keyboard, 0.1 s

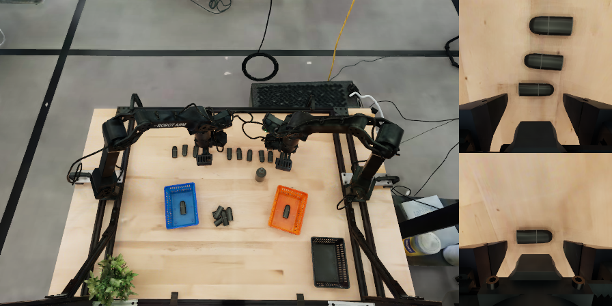R 212 992 437, 0 100 0, -24 0 -97, 69. L -98 992 458, -1 100 0, -4 0 100, 69. Camera 1031, 0 91 41, 100 0 0

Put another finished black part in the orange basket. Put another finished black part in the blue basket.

R> f5 L> f5 z2
